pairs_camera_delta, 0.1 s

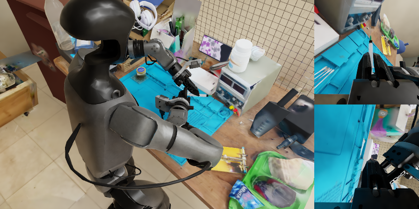R 98 -45 877, 21 -52 83, -4 -85 -53, 0. L 144 -40 851, 68 73 5, -17 22 -96, 9. Camera 688, 0 -66 -75

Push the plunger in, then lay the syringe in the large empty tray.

R: position x=+31 y=+3 z=-5 rotation rx=-0.3 ry=+5.3 rz=+1.6 | L: position x=-20 y=+10 z=+19 rotation rx=+1.0 ry=-3.4 rz=+3.9 grip=-9
